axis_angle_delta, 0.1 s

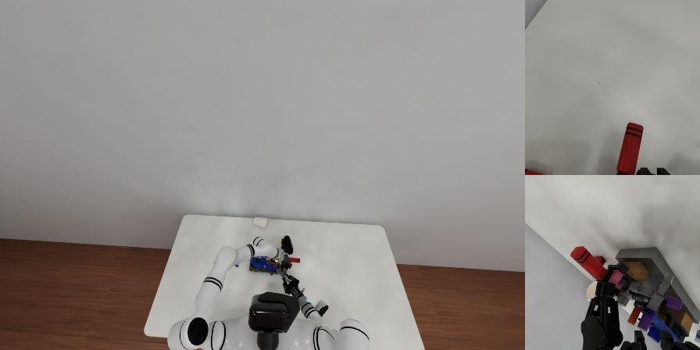R 281 -88 132, 79 46 -41, -62 61 -49, 21. L 371 -114 95, 9 -41 -91, -98 -21 0, 11. Camera -51 22 1338, 66 3 -75, 4 -100 0

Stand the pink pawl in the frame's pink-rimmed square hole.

right gripper: 2.2
left rotation: -0.71 -0.71 -0.02 0.1; gripper: 2.6
